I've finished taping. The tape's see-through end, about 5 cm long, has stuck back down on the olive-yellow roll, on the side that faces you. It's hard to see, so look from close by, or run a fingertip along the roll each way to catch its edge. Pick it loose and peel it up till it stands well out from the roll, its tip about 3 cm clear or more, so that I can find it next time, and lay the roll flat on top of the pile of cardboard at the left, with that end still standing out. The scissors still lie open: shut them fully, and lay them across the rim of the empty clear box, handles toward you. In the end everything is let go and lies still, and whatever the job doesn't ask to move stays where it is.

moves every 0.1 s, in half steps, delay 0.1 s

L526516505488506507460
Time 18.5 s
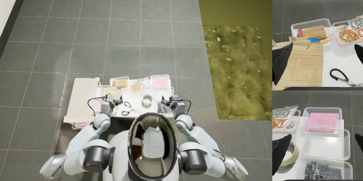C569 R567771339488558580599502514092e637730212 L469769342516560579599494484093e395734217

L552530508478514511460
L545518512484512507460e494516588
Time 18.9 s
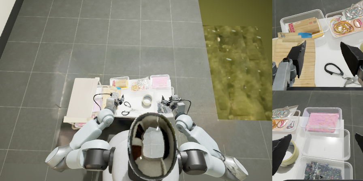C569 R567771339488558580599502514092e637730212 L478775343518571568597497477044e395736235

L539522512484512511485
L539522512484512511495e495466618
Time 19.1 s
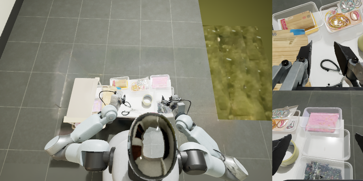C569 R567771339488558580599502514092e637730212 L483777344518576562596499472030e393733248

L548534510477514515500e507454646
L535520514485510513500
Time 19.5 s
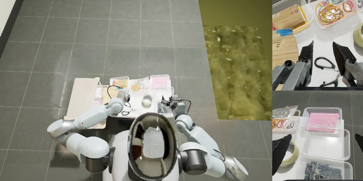C569 R567771339488558580599502514092e637730212 L492783345517585549594502465030e396727272

L539522514484512511500e527448603
L531520523487510513500
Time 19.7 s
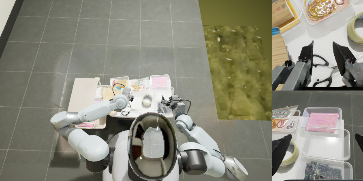C569 R567771339488558580599502514092e637730212 L497785346516589543591503460030e400723282

L548536510477514513500
L539522514484510511500e544440588
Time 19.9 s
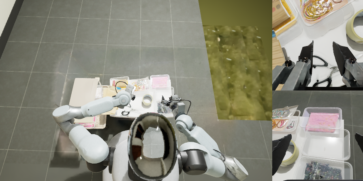C569 R567771339488558580599502514092e637730212 L503789346514593534589503455030e404718291

L529524519485510513500e552428586
L547534514477514513500
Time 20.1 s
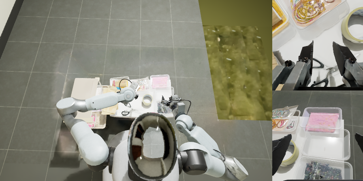C569 R567771339488558580599502514092e637730212 L506791347512595528587503451030e410710301

L535522518484510511500
L523522523489508513500
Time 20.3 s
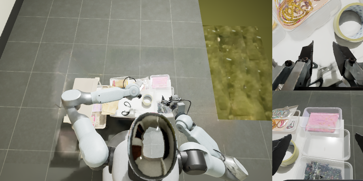C569 R567771339488558580599502514092e637730212 L512793348510597521585503447030e417703309

L535528510483510513500e593394570
L537522516485510513500e607386565
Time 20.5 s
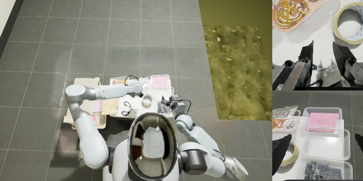C569 R567771339488558580599502514092e637730212 L517797347507599513582501443030e426694316

L507510524494504508500
L505512518494504506500
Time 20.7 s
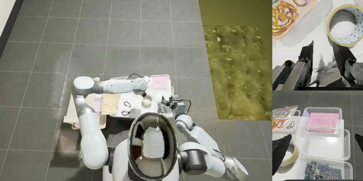C569 R567771339488558580599502514092e637730212 L519798349505599510581502442030e434686320

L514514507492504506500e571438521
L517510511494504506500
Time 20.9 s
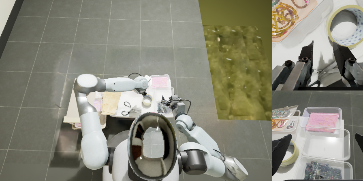C569 R567771339488558580599502514092e637730212 L521799349503600506580501440030e440681322

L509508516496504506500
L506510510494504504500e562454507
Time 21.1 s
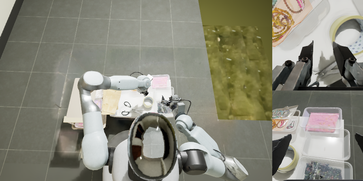C569 R567771339488558580599502514092e637730212 L522800350502600504579501439030e447676323

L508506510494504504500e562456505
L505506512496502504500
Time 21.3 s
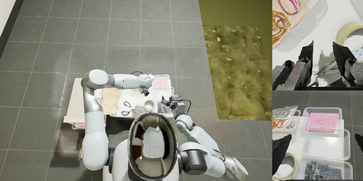C569 R567771339488558580599502514092e637730212 L524801350501600501578500437030e453672324

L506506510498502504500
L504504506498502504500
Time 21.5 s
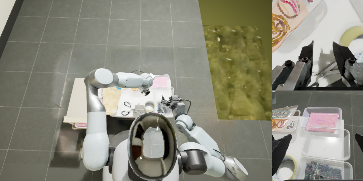C569 R567771339488558580599502514092e637730212 L525802351500600500578500437030e458669324

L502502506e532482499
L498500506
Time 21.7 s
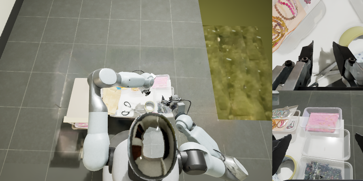C569 R567771339488558580599502514092e637730212 L525802351499600500577501436030e461667324

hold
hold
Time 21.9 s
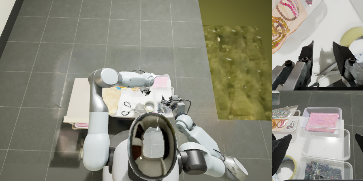C569 R567771339488558580599502514092e637730212 L525802351498600500577501436030e462667324

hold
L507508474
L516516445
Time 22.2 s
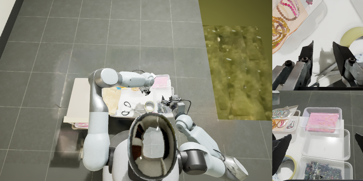C569 R567771339488558580599502514092e637730212 L525802351499600501578501437030e463667324

L518522423e484534505
L512516447e474542505
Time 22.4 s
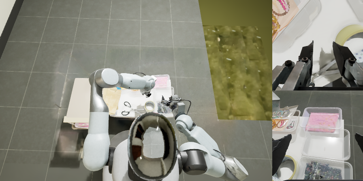C569 R567771339488558580599502514092e637730212 L527804344498600501577502437030e462669324

L510528459
L509538470
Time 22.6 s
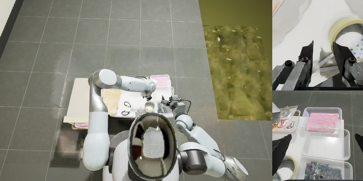C569 R567771339488558580599502514092e637730212 L528806340499600501578501437030e461673325

L506542464e492554502
L503526478e482548501
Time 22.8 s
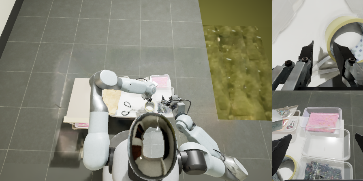C569 R567771339488558580599502514092e637730212 L529811337498600501577502436030e460677325

L503522488
L502524498
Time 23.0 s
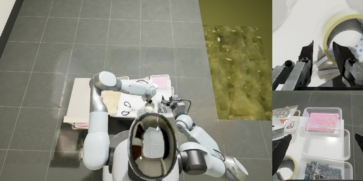C569 R567771339488558580599502514092e637730212 L529813336499600500577501436030e459681325

L500526500
L498520500e492530498
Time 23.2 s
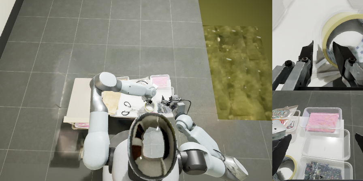C569 R567771339488558580599502514092e637730212 L529815335499600500577501436030e459683325

L500516500e488530499
L500516498
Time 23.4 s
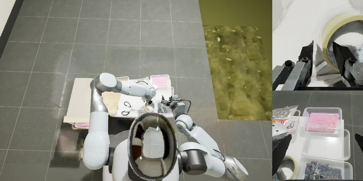C569 R567771339488558580599502514092e637730212 L529817335499600500577501436030e459685325

L500516500
L498516500
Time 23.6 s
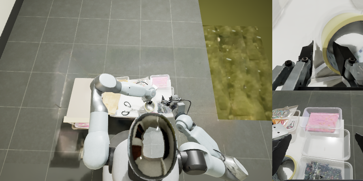C569 R567771339488558580599502514092e637730212 L529818336499600500577501437030e458687325

L498512500
L498506500
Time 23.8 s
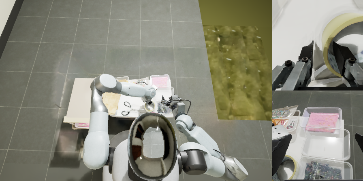C569 R567771339488558580599502514092e637730212 L529820335499600500577501436030e458688325

hold
hold
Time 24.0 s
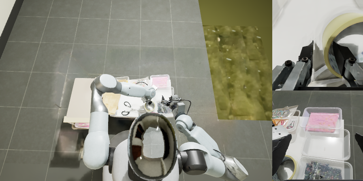C569 R567771339488558580599502514092e637730212 L529820336499600500577501437030e458688325

hold
L500500500500500500471
L500500500500500500471
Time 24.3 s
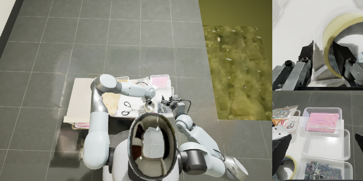C569 R567771339488558580599502514092e637730212 L529820336499600500577501436022e458688325

L500500500500500500479
L500500500498500500494
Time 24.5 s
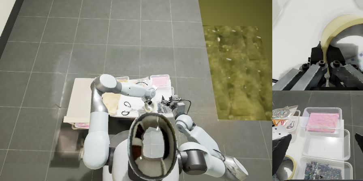C569 R567771339488558580599502514092e637730212 L529820336499600500577501436007e458688325

L500500500500500500494
L500500500500500500494
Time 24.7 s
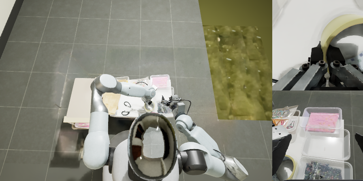C569 R567771339488558580599502514092e637730212 L529820336499600500577501437007e458688325

hold
hold
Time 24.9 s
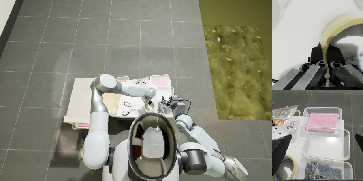C569 R567771339488558580599502514092e637730212 L529820336499600500577501437007e458688325

hold
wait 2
R474508493502488500460 L494470504
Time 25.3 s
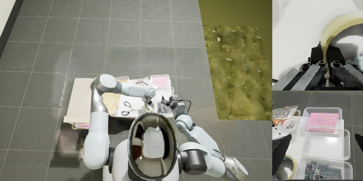C569 R567771339488558580599502514092e637729212 L529820336499600500577501436007e458688325

R447516486504474502460 L490442506
R451522482500474500460e535456524 L493436512
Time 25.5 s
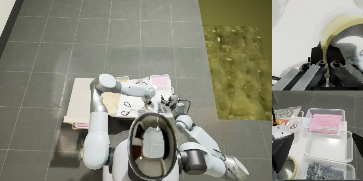C569 R562772338480556580597502523066e639727213 L528815336498600499577501437007e457685325

R455524482500476498460e533460531 L488438511
R443520485504472500460 L480436511e464462496
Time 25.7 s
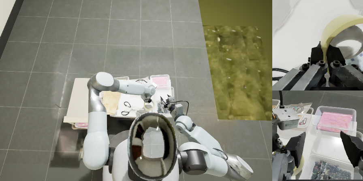C569 R557774337473556578595501531043e642723216 L527809337499600499577500436007e454680325

R451522486502476502460 L483442515e468466495
R453522486502476500472 L473452515
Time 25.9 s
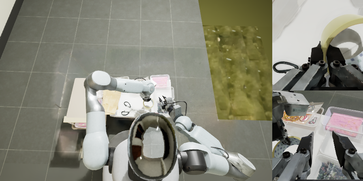C569 R552776335465555576591502540013e643722218 L525803338499600499577501437007e451677324

R445520486504472500487 L457454522
R451518486502476500500 L457460526
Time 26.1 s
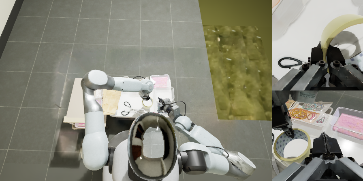C569 R546777333458554573587501550000e643722219 L521798340499600499577500436007e448672323

R453520488502476500500 L453470526
R445520486504472502500e501506528 L443474529
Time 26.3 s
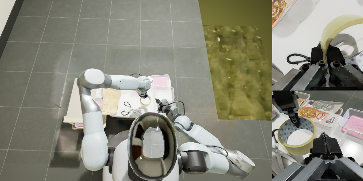C569 R541779332451554569582501557000e644722221 L517795342500600499577500436007e446666322

R453518488502476502500e499508526 L441478531
R455520488502476500500 L443478531
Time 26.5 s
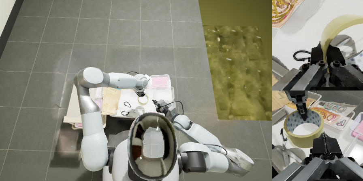C569 R536781330445552565576501565000e643723224 L511793346499600499577500436007e446660321

R451518488504476500500 L445480527
R455518490502478500500 L449480530
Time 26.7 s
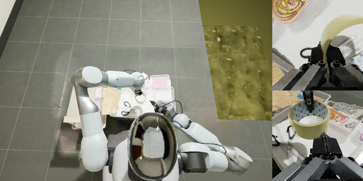C569 R531783329439552560570500571000e643725226 L506791348499600499577500436007e445655319

R472512495500486500500 L467486520
R478510497502490500500 L484494511
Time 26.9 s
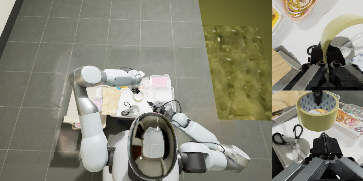C569 R528784328435551557566500575000e642726227 L503790350499600499577500436007e445652318

R476510493502488500500 L496498504e520480497
R476508493500488502500 Le524478497
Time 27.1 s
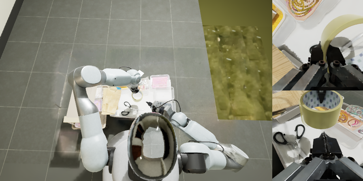C569 R525785327433551554562499578000e641728229 L502790349499600499577500436007e447650318

R482506497502490500500 L498496506
R484506497502492500500 L498498504
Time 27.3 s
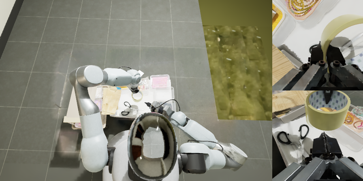C569 R523785327431551552560499580000e641728230 L502790350498600499577501436007e448649318

R484506497500494500500
R486506499500494500500
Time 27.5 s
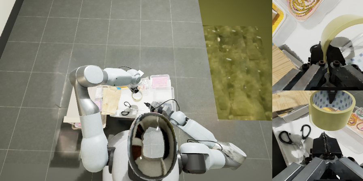C569 R522786327430550550558499582000e640729231 L502790350498600499577501436007e448649318

R486506497502494500500 Le516488497
R488506499502494500500 Le518486497
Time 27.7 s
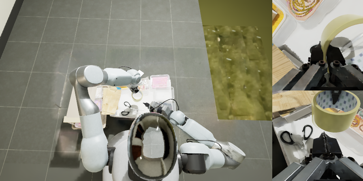C569 R520786326429550549556498583000e640730231 L502790350499600499577500437007e449648318

R492502498
hold
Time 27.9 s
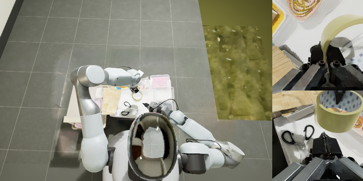C569 R519787326428550548555498584000e640730232 L502789350499600500577501436007e450648317

hold
hold
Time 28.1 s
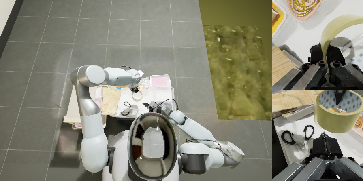C569 R519787326428550548555498584000e640731232 L502790350499600500577501436007e450647317

R489510515
R475518529
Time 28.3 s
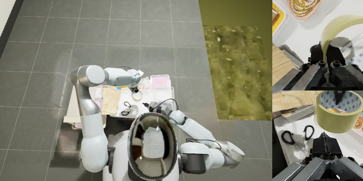C569 R519787327428550548554498584000e638732233 L502790350499600500577501436007e450647317

R477514529
R483506523
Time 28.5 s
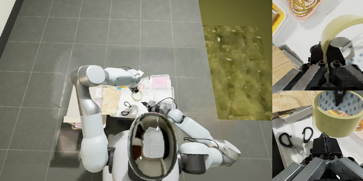C569 R516788330428550548554498584000e636735235 L502790350499600500577501436007e450647317

R489504515
R488502509
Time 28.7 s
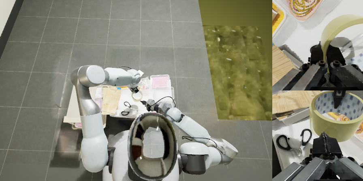C569 R515789332428550548555498584000e635737236 L502790350499600500577501436007e450647317

R488502501
R486500499
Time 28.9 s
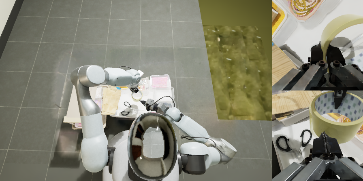C569 R514789332428550548554498584000e634738237 L502790350498600500577501436007e450647317

R484498497
R482496497
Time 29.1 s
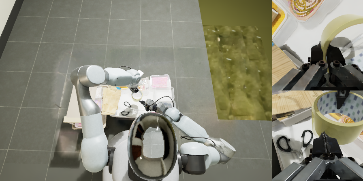C569 R512790331428550548555498584000e633739237 L502790350498600500577501436007e450647317

R480496497
R480496497
